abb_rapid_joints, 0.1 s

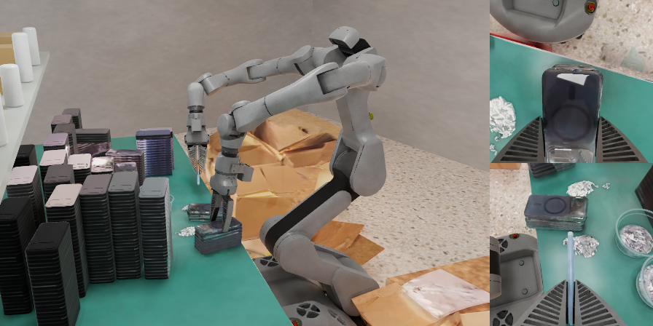R joints -16 -67 -62 -102 27 -38 60, 529 -193 114, 13 48 -87, 96 -26 -1, 7. L joints -31 43 125 -87 19 -29 -52, 568 219 84, 17 3 -98, -22 98 -1, 71. Camera 1012 1684 855, -32 -88 -34, -94 34 0
T_ROB_R: MoveAbsJ [-15.7,-66.8,-61.9,-101.5,27.2,-37.8,60.1], vmax, fine, tool0;
T_ROB_R: g_MoveTo 7.2;
T_ROB_L: MoveAbsJ [-31.1,43.2,124.6,-86.7,18.5,-28.5,-52.3], vmax, fine, tool0;
T_ROB_L: g_MoveTo 71.4;

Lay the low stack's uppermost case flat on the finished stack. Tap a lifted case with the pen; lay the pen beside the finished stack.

T_ROB_R: MoveAbsJ [-15.9,-66.8,-61.3,-101.9,27.3,-38.1,59.9], vmax, fine, tool0;
T_ROB_R: g_MoveTo 0.0;
T_ROB_L: MoveAbsJ [-30.9,43.1,124.7,-86.3,18.8,-28.9,-52.2], vmax, fine, tool0;
T_ROB_L: g_MoveTo 60.3;
